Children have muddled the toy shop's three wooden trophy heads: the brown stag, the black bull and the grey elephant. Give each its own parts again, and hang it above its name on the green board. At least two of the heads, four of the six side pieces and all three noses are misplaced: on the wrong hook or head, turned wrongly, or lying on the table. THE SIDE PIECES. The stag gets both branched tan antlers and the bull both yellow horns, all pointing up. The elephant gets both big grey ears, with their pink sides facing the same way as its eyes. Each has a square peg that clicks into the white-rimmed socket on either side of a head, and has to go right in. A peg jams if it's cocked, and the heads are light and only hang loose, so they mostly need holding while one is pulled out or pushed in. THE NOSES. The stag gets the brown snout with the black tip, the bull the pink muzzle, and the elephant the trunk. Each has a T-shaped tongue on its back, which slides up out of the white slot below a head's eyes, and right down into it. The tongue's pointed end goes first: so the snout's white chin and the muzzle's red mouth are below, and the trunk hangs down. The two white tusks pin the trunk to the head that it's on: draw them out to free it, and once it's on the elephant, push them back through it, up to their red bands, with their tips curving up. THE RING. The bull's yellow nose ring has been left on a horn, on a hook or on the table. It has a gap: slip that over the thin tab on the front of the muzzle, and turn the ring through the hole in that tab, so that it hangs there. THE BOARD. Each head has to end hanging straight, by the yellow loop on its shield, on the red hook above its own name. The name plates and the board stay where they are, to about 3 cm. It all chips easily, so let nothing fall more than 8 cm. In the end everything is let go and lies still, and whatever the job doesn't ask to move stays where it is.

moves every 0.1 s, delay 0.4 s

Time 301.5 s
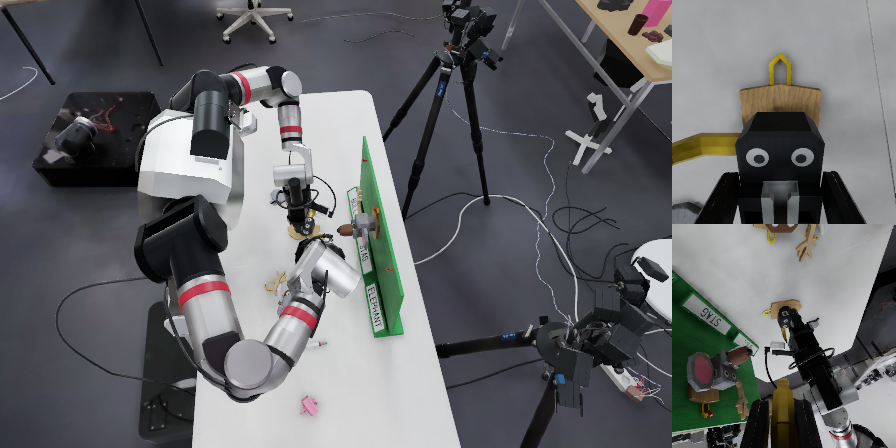C555 R484743395486576564406469517016e457687301 L465809465502600500476500403056e455705515

L503492500
hold
hold
hold
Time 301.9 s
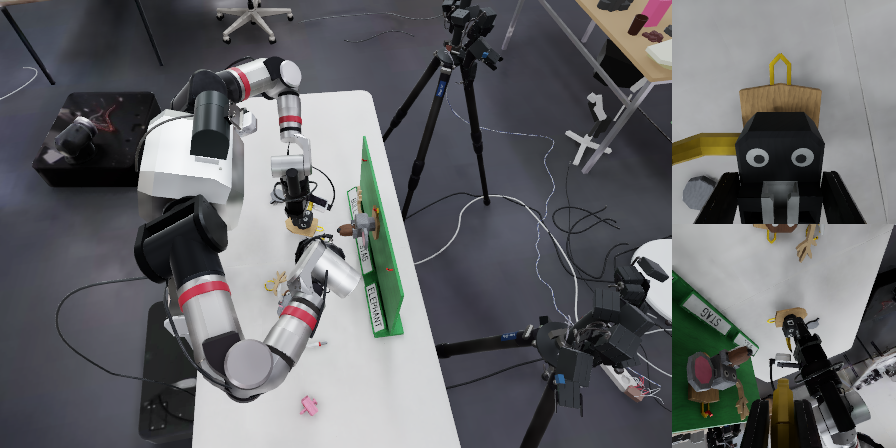C555 R484743395486576564406469517016e457687301 L465798465501600500475500403056e455700518

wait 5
L504498483495499498490e500505498
L513491443482495493490e498515494
L521476401467490488490e495527490
L523457386460487488490e491533488
L520448403462488491490e490530489
L512460440474492495490e491520493
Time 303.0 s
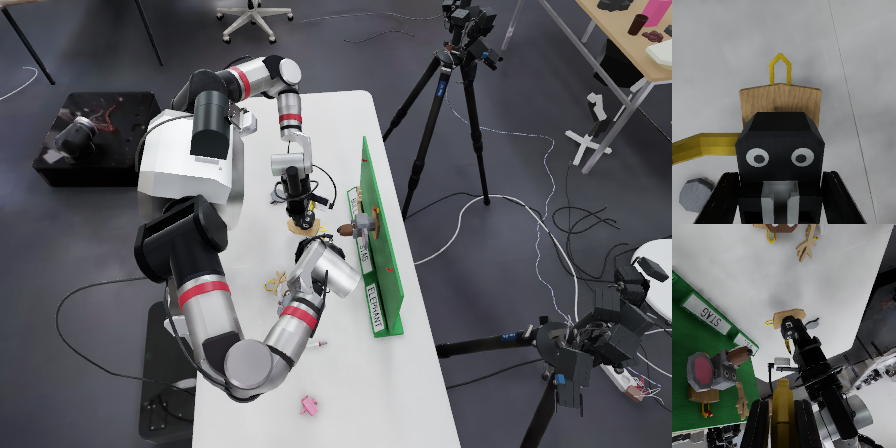C555 R484743395486576564406469517016e457687301 L467796459505600493478494403056e455701517

L504484478490497499490e495509497
L500497496
hold
hold
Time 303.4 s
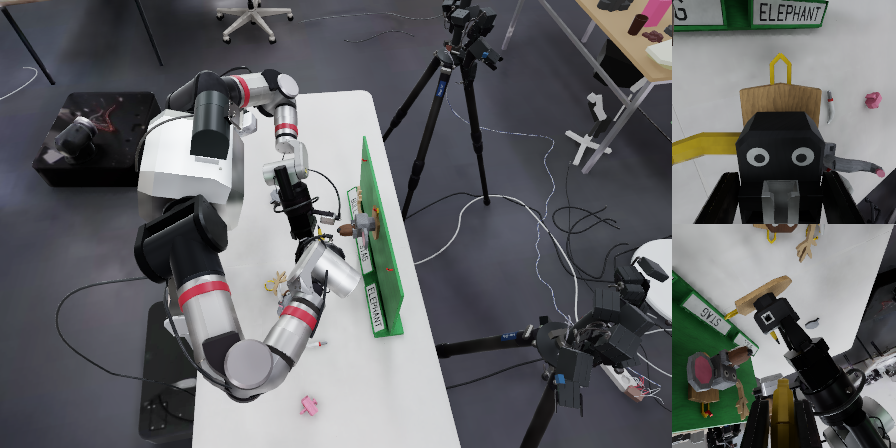C555 R484743395486576564406469517016e457687301 L476779418524581447490448415056e452711514

hold
R500503502501503502490e499503500
R500511506504512509490e495510499
R499523509507521517490e490519498
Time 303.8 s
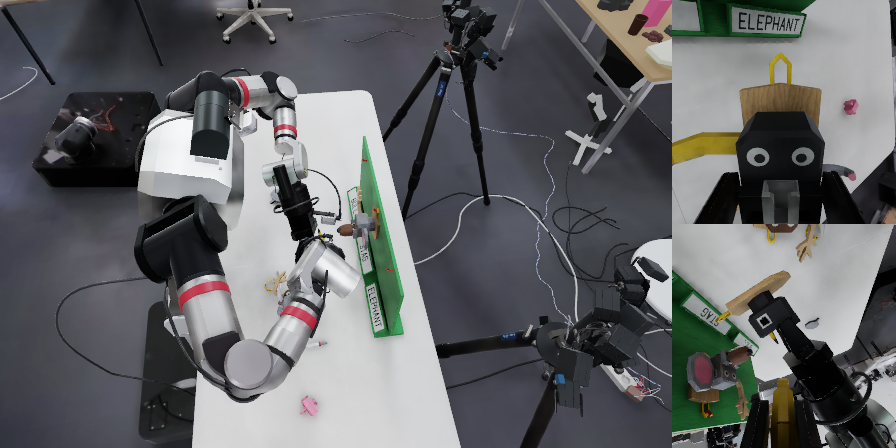C555 R484743395486576564406469517016e457688301 L477776415525579444492444418056e451713513

R497533509509528523490e484525498
R495539507509533526490e478527497
R494541502508534527490e475526497
R492538498507531525490e474522498
R492532495505525520490e478517499
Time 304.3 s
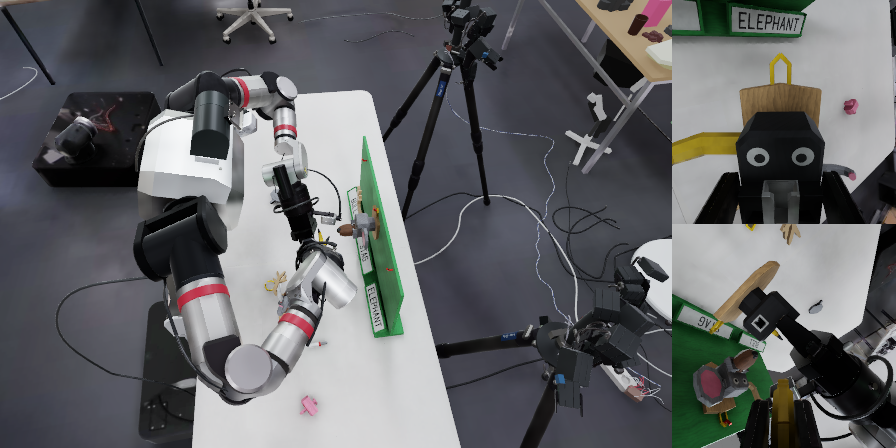C555 R484749398490568572419452534016e454693300 L476776415525579444491444418056e451713513

R494521496503515512490e486510499
R497509499501505505490e495504500
R499502501
hold
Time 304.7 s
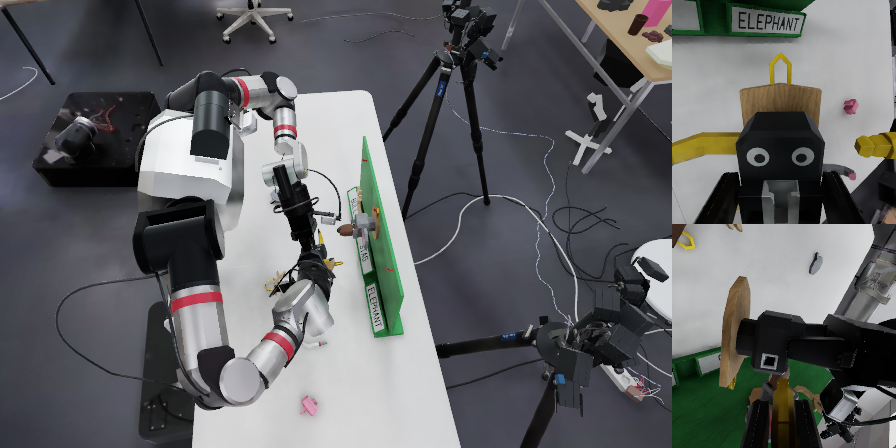C555 R482764398504558582465424555016e445702299 L476776415525579444491444418056e451713513

hold
hold
hold
hold
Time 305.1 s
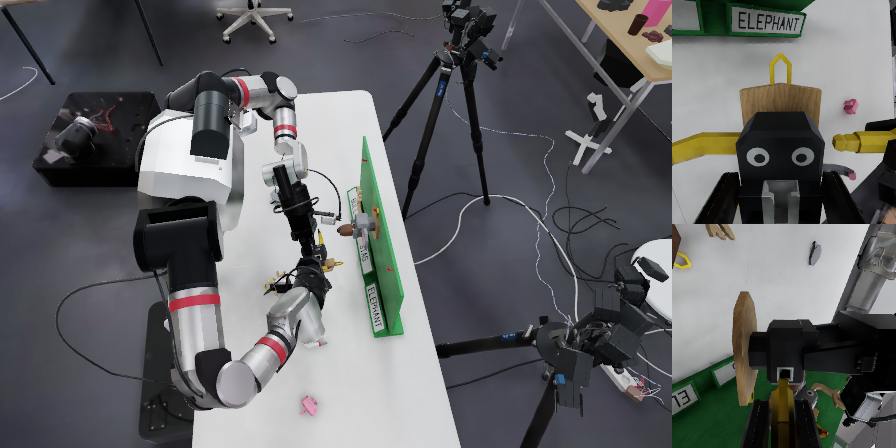C555 R481768398507557582475421557016e442704299 L476776415525579444491444418056e451713513

hold
R500501502
R501502503500501500490
R501502504500502500490
R501502505
R500500504
hold
R501501503
R501503505
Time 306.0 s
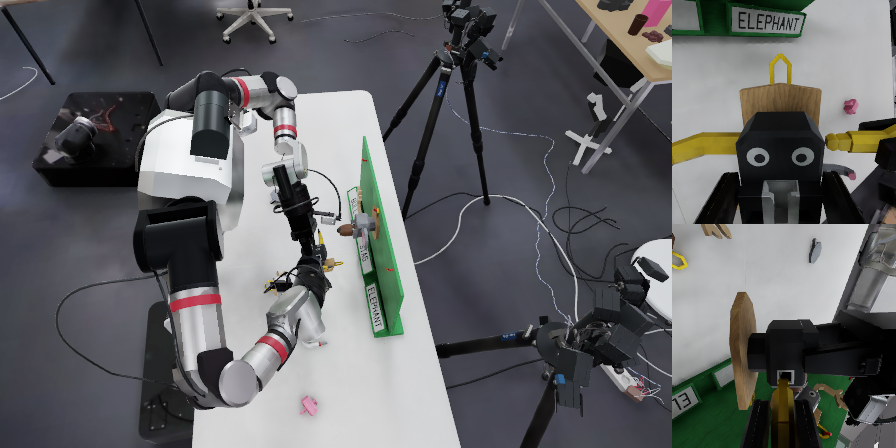C555 R482769399508557582477421557016e443705300 L476776415525579443491444418056e451713513

R501503503
R501502503
R501503504
R501503505
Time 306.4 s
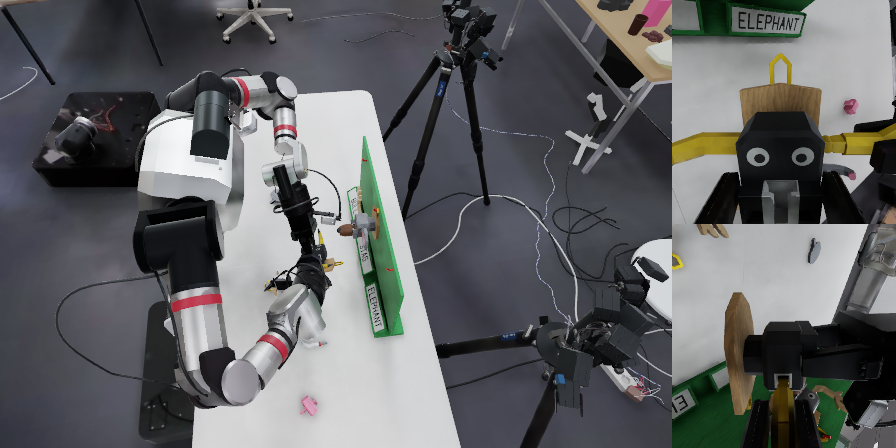C555 R482770400508557582477421557016e443706300 L476776415525579443491444418056e451713513

R500503504
R501502503
R501503503
R500503503
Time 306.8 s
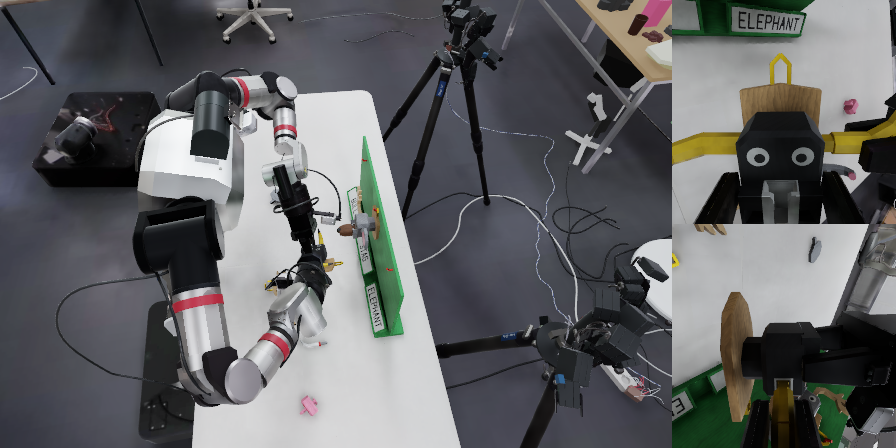C555 R482771402508557582477421557016e444708301 L476776415525579443491444418056e451713513

R500502502
R500502502
R501502502
R501502502
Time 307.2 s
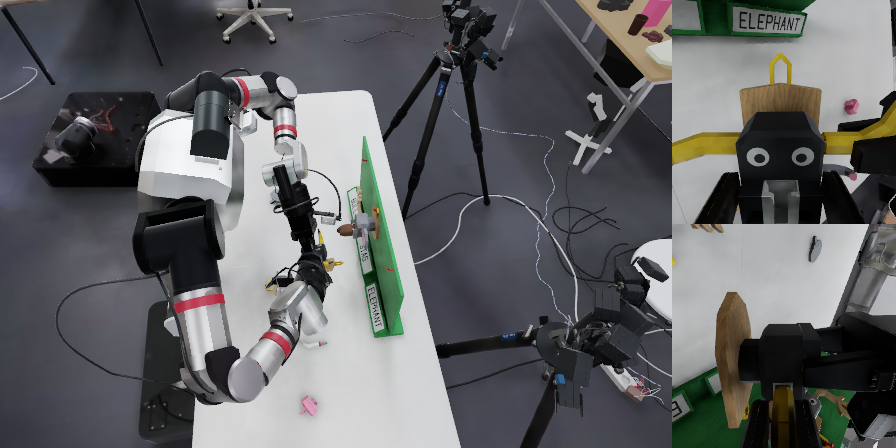C555 R482772404508556582477421557016e445709302 L476776415525579444492444418056e451713513

R500502502
R500502502
R500502502 L499499498
R500502502 L499499497
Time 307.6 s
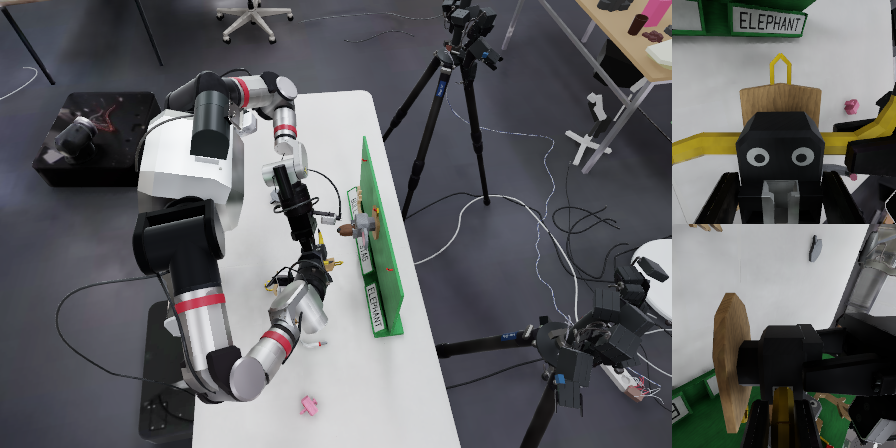C555 R482772404508556582477421557016e445710303 L477776415525579444492444418056e451713513

R500502503 L499498497
R500502503 L499497496
R500502503 L499497495
R500502503 L499496495
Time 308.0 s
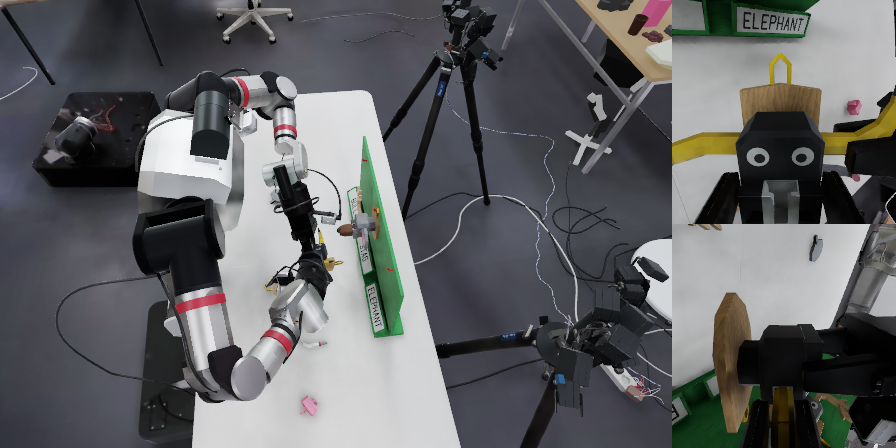C555 R482773405508557582477421557016e445711303 L477777416525579445492445417056e451713513

R499501502 L498496494
L498495493
L498495493
L498495493
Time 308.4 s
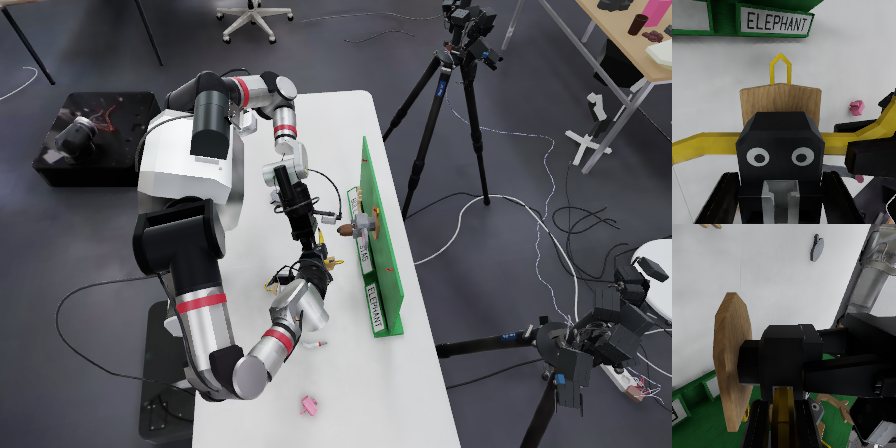C555 R483774406508557582477421557016e446711304 L477778417526580446493445416056e451713513

L498495493
L498495493
L498495493
L498495493
R499497497 L498495493
R499494493 L498495493
R499496495501500499514 L499496494
R500498499501501499514 L500498497
R501499500500501500511
L502501503
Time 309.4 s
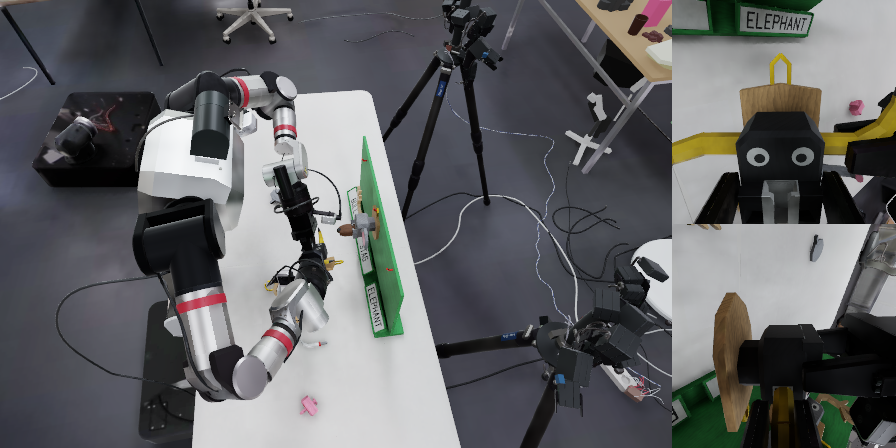C555 R482773405508557582477421557016e446711304 L477777416525579445492445417056e451713513

L501501503
L501501502
hold
R499493489
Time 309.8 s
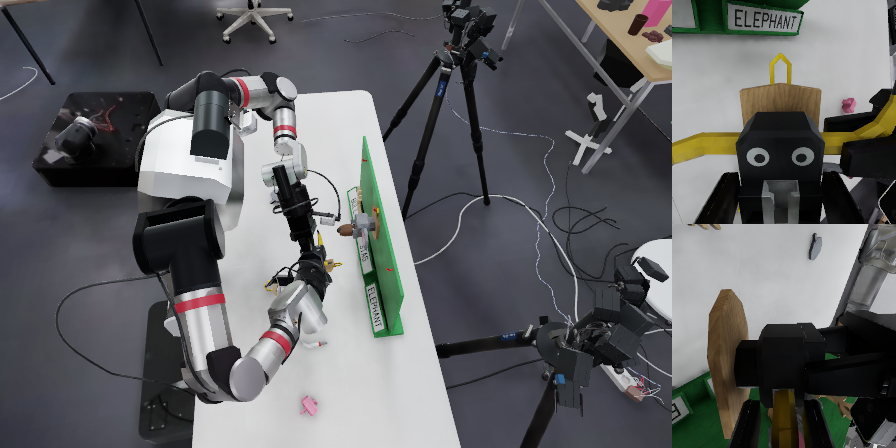C555 R482772405509556582478421557028e445710303 L476776414525578443491443418056e451713513

R498486479
R498484475
R498484476
R499491486
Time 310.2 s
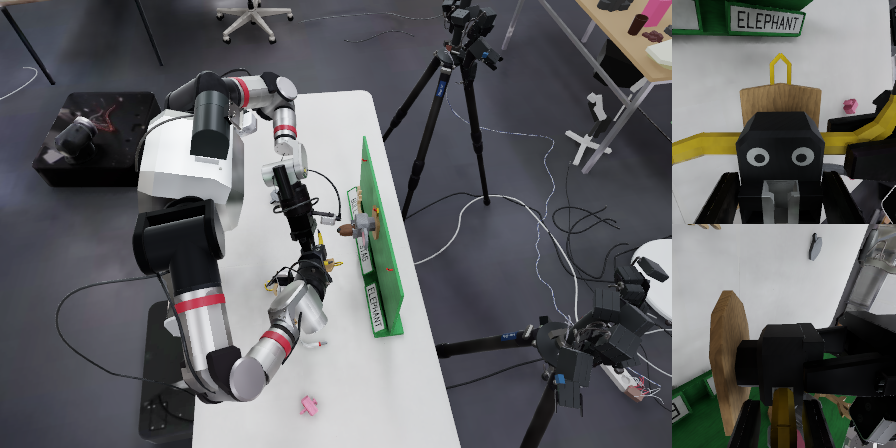C555 R482772404509556582477421556028e444709302 L476776415525578443491443418056e451713513

R500498496
hold
hold
hold
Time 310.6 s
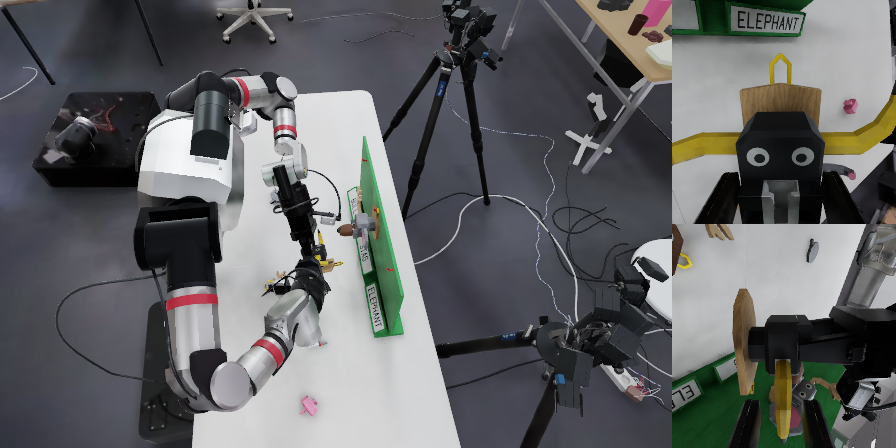C555 R481766395509556582477421557028e440701297 L476776415525578443491444418056e451713513

L498501499499498502490e498502500
L493502497495493508490e493506501
L486504494491487517490e485512502
L481505492487480525490e478518502
L479505491483474531490e471521503
L479503491480469537490e464522503
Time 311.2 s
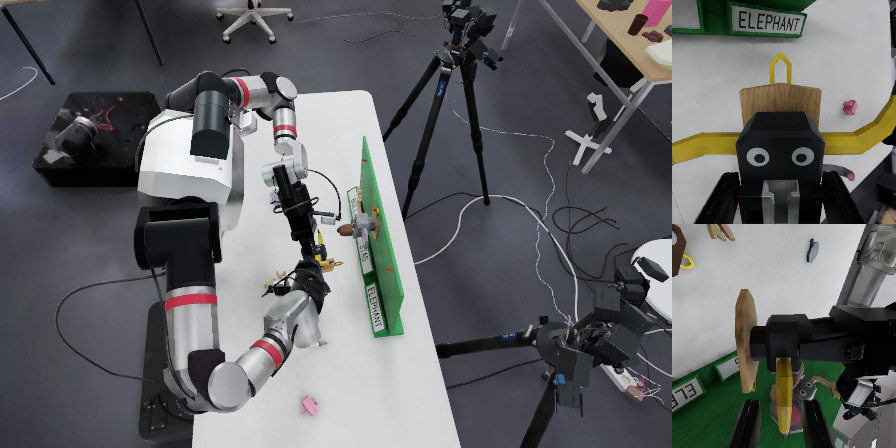C555 R481765394509556582477421557028e440700297 L476776415525578443495442419056e450714513

L482501493479464541490e459522502
L487500497478461544490e454520501
L492500502477459546490e450517500
L499501510477457547490e447513499
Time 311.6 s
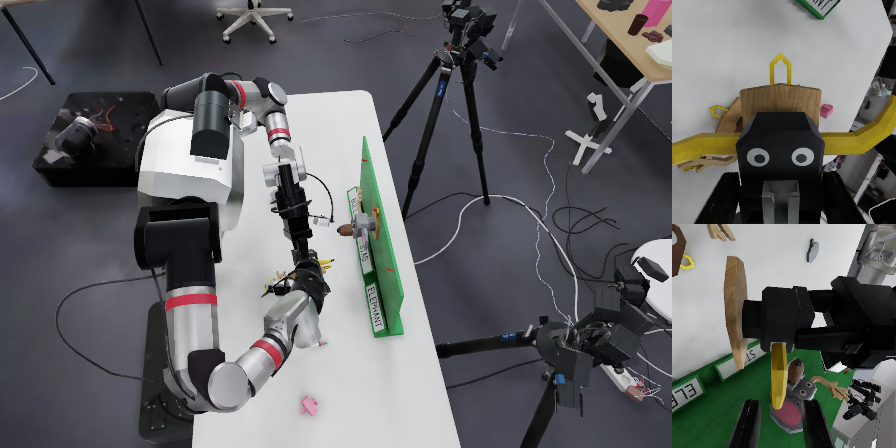C555 R481765394509556582477421557028e440700297 L469778412514573433545435439056e440720514

L503503518477456546490e446508498
L505507526479457544490e447503497
L505511533480459540490e449499496
L504513537481461535490e453496495
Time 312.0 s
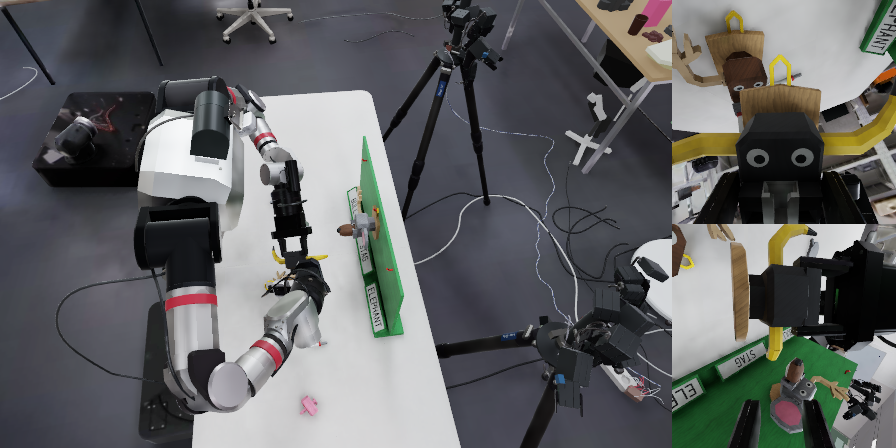C555 R481765394509556582477421557028e440700297 L465777411515558420597476501056e421728515

L501514538484466531490e459494495
L499513534487472525490e467493495
L498510527491479517490e476494496
L497507516495488510490e486496497
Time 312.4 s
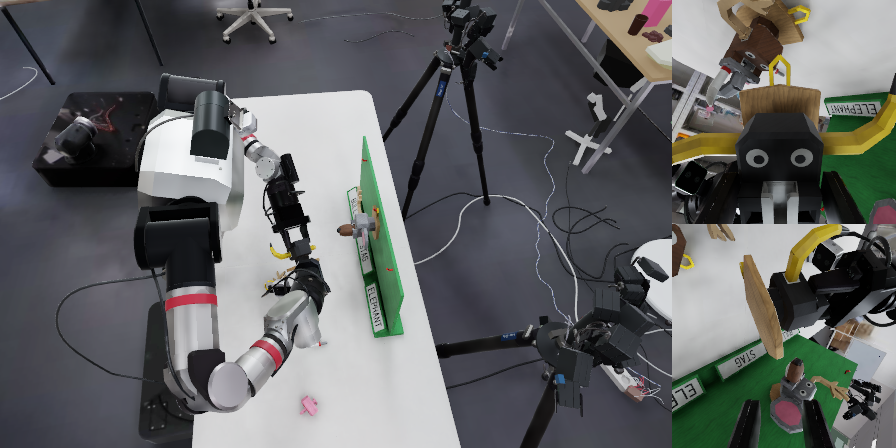C555 R481765394509556582477421557028e440700297 L468780423534547418571543555056e401729514

L498503506498495504490e494499498
hold
hold
hold
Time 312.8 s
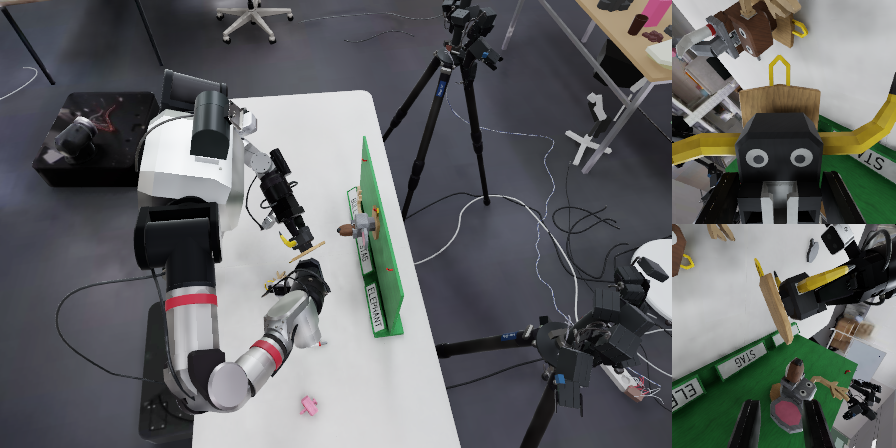C555 R481765394509556582477421557028e440700297 L469785436548547426530570565056e389727513

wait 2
R499499504502501502500e500502501
R496497513506504507500e503505503
R492495524509509514500e507508505
R489495531512513521500e511510507
R485495535513515526500e514512510
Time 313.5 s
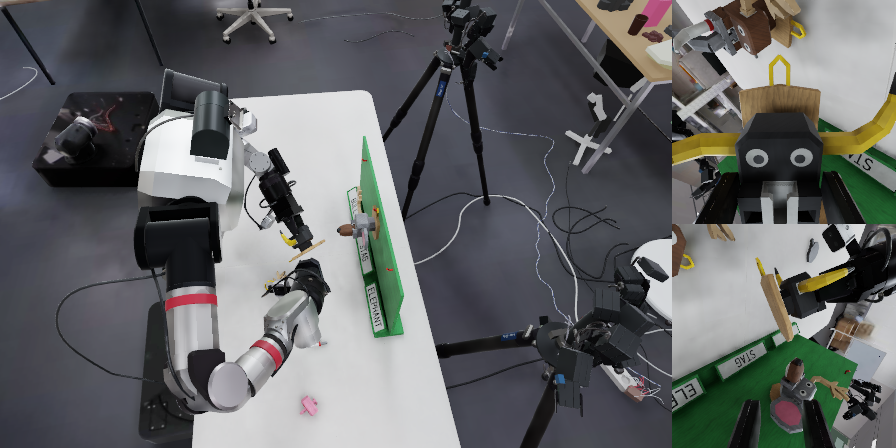C555 R481765394509556583478420556028e440701297 L468785437549548427527571565056e387726513

R483500534511516531500e516512511
R480506531508516534500e518512513
R478514524504516534500e519510514
R475519517500515532500e518508513
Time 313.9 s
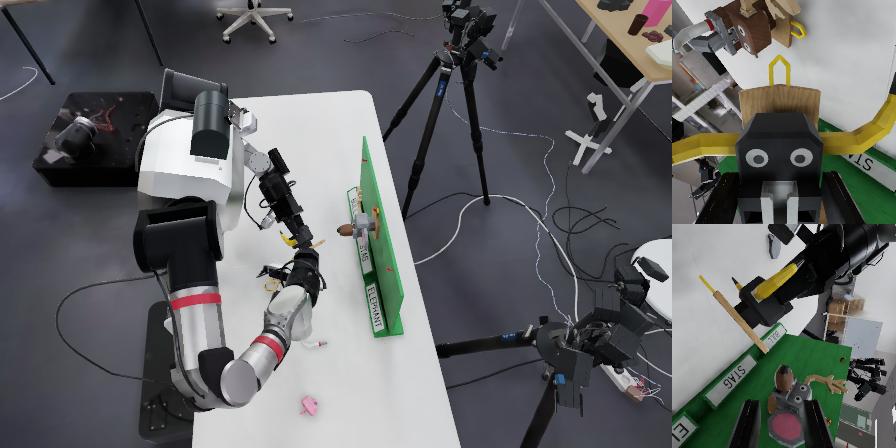C555 R478763405510545589508411545028e443704299 L468785437549548427527571564056e387726513

R474523511496512530500e518506513
R475523505494509525500e516504511
R480519501494507519500e511503509
R487512499496504511500e507501505
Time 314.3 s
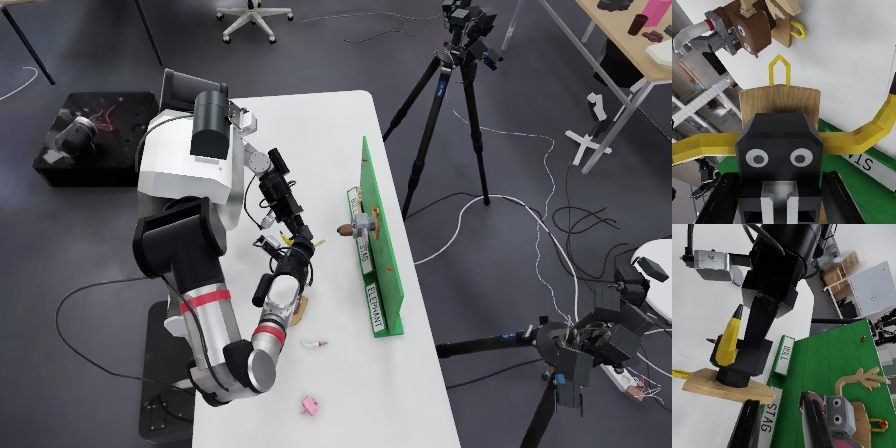C555 R469767416512542590560424527028e450709304 L468785437549548427527571564056e387726513

R495504500499501504500e503500502
hold
hold
hold
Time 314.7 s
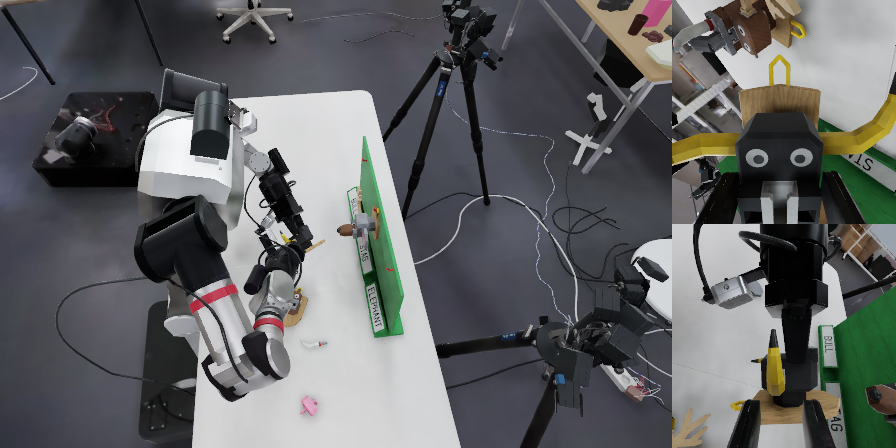C555 R460776418509551585584451521028e456710308 L468785437549548427527571564056e387726513

hold
R502503503500499498500
R503505506500498497500
R502505505500498498500
R500505505
R500505506500499499500
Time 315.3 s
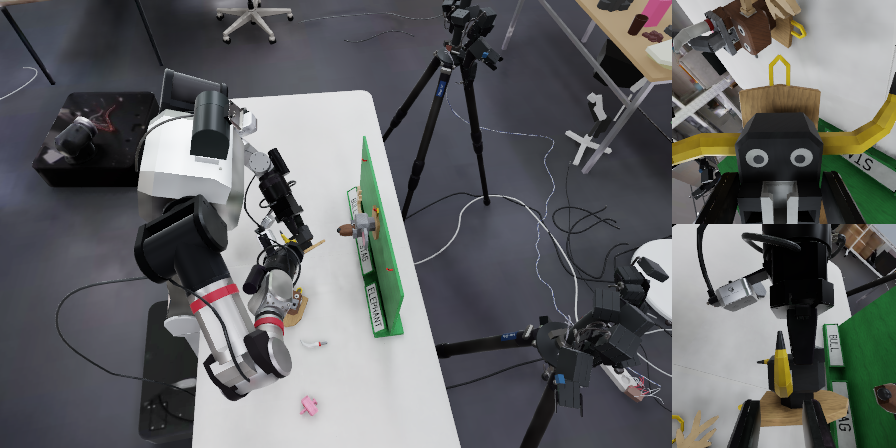C555 R460776418508552585585452521028e456711309 L468785437549548427527571564056e387726513

R501504505
R501505505
R500505507
R500504506
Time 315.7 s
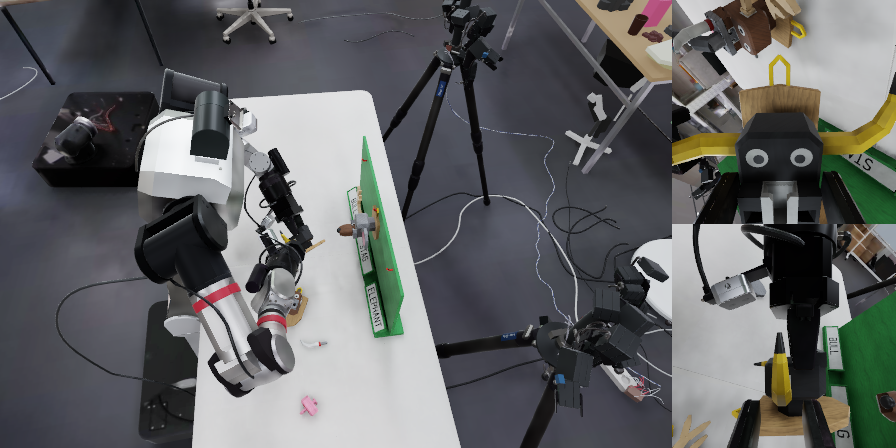C555 R460778421507551586584450523028e458713311 L468785437549548427527571564056e387726513

R500504506
R500506507
R500505505
R500503503
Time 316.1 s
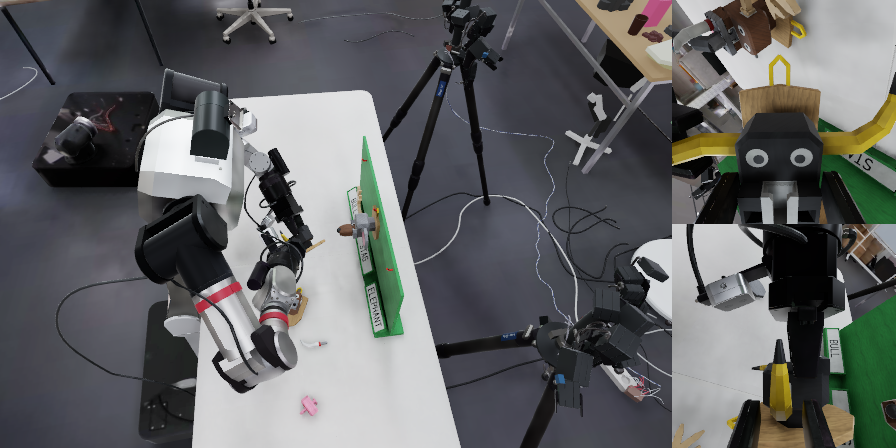C555 R461780423507551586583450523028e459715314 L468785437549548427527571564056e387726513

R500502502
R500502501500500500471
R500502500500500500471
R500501500500500500485
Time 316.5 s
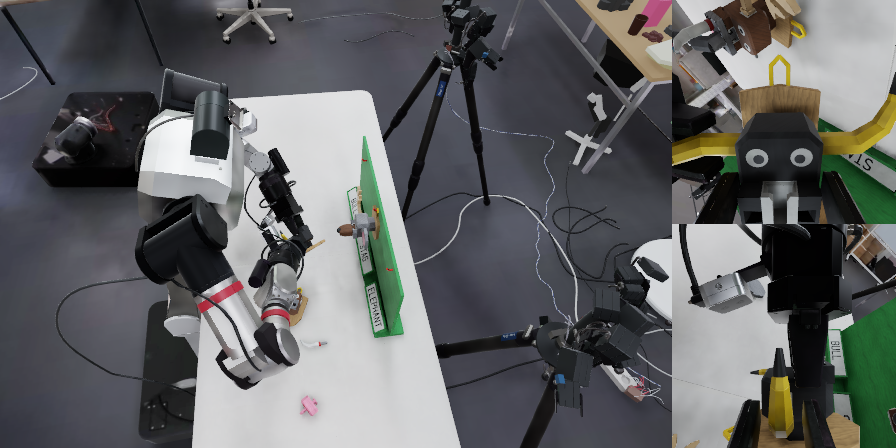C555 R461781426507551586583450523028e459717316 L468785437549548427527571564056e387726513

R500500500500500500485
R500500500500500500485
R499497497
R498494495
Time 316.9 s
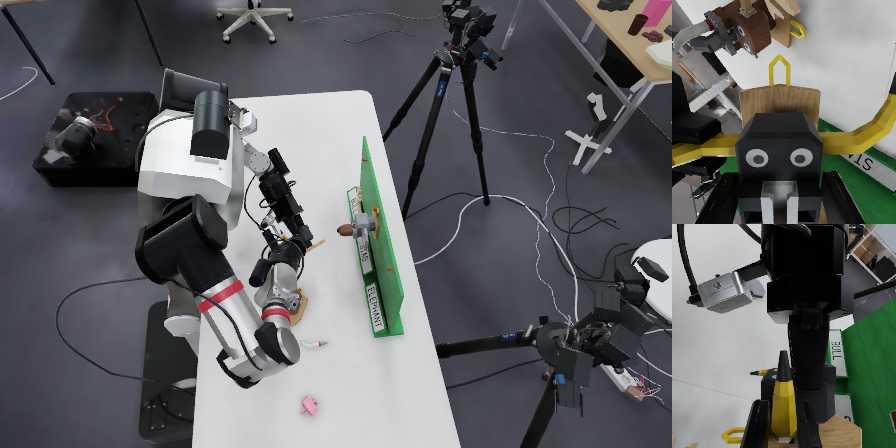C555 R461782426507551586583450523016e459717316 L468785437549548427527571565056e387726513

R497493494
R497493494 L501501502
R497493493
R497493494
R497492494
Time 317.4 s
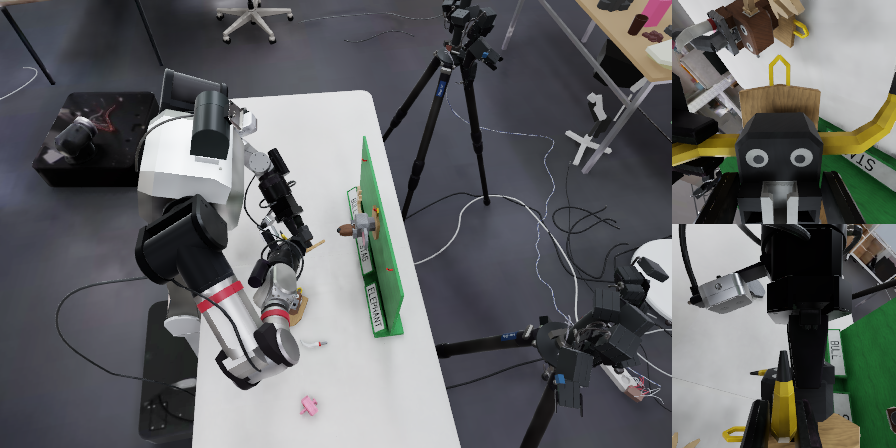C555 R461781425507551586583449523016e459716315 L468785437549547427527572564056e387726512

R497492494
R498493493
R499496496
hold
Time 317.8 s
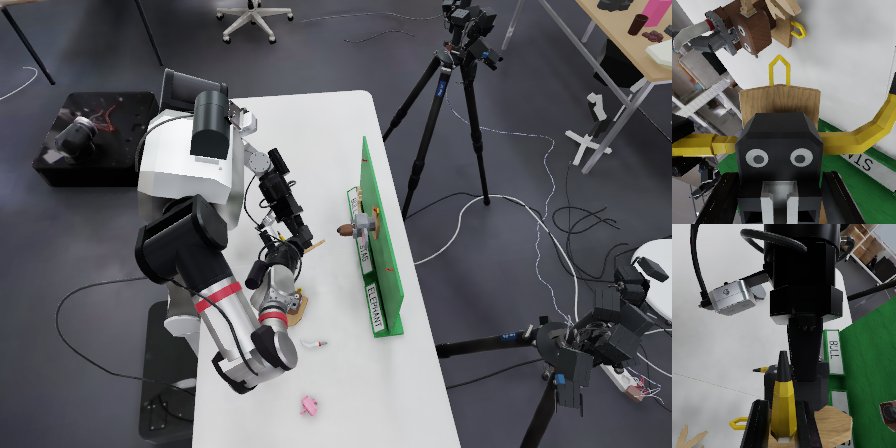C555 R460778423507551586583450523016e459714313 L468785437549548427527572564056e387726513

hold
hold
L497505506502503502490e505497506
L490517524508510509490e520488522
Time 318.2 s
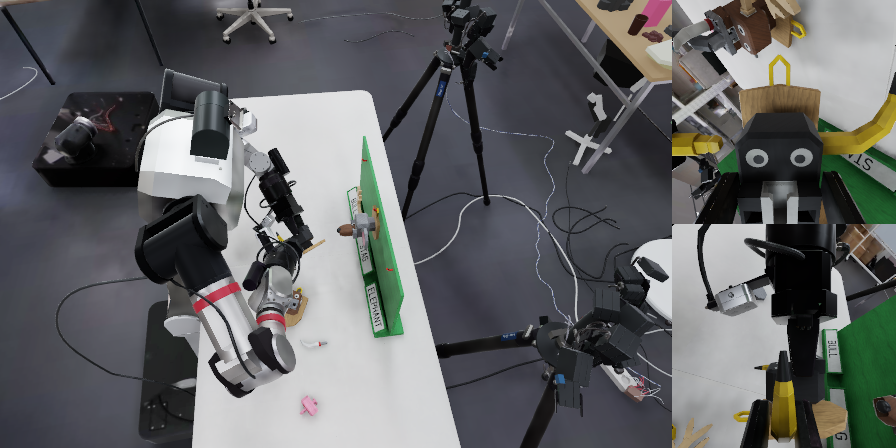C555 R459776421507551586583450523016e458712311 L468785437549548427527572564056e388726513

L488527552516515517490e535475537
L492525576523515519490e541466540
L500514582524510517490e537463534
L505504560517505510490e525473521
L504500525507502503490e510489508
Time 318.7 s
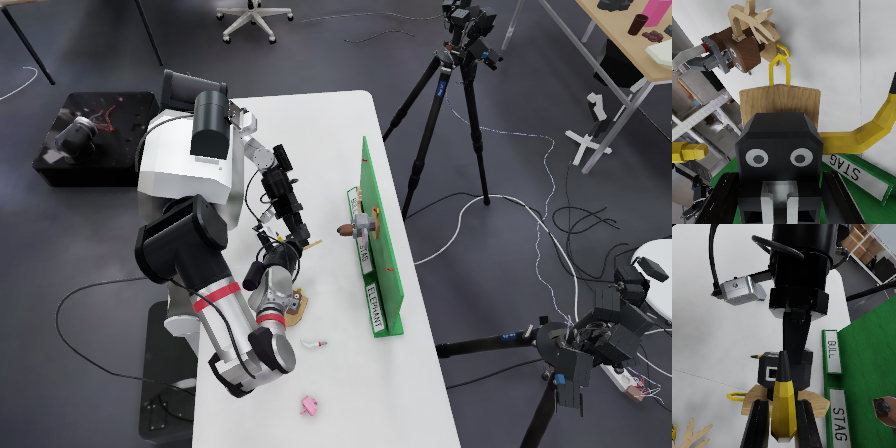C555 R459776421507551586583450523016e458712311 L465790445536558427526569568056e393722518

L500500504
hold
hold
hold
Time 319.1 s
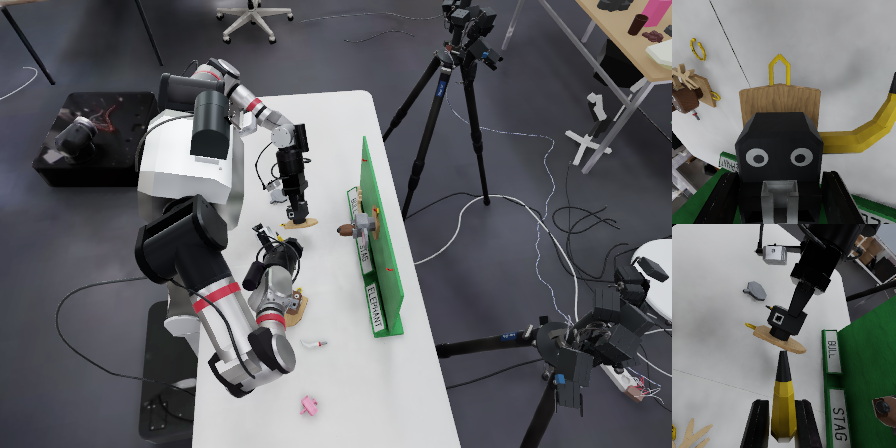C555 R459776421507551586583450523016e458712311 L465795471514581443523553581056e405711530

R499502505500497497490e504503505
R499508519500491490490e513511518
R497516536500482481490e526518537
R494521548500474472490e535518554
R491523554499469466490e538513566
R490523552499468463490e536504571
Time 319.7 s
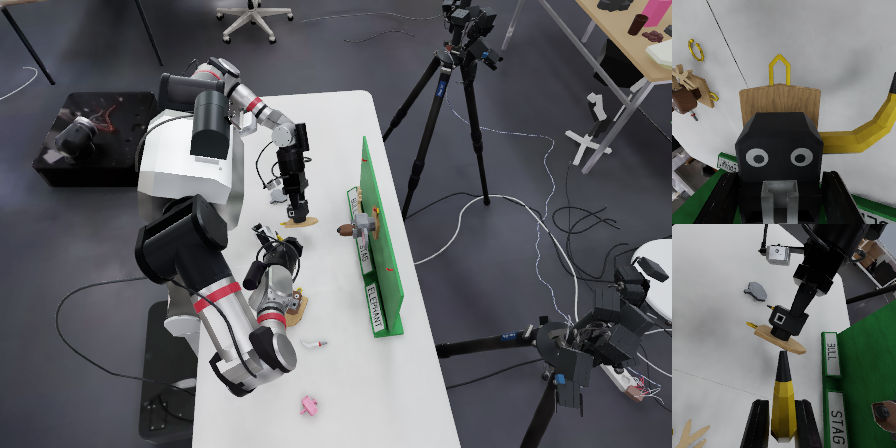C555 R459776423506551586580446526016e460713314 L465795472513581444523553582056e406710530

R492521544499469464490e529496568
R496517532498474469490e520492556
R499511519499485481490e511493535
R500505507500494493490e504497514
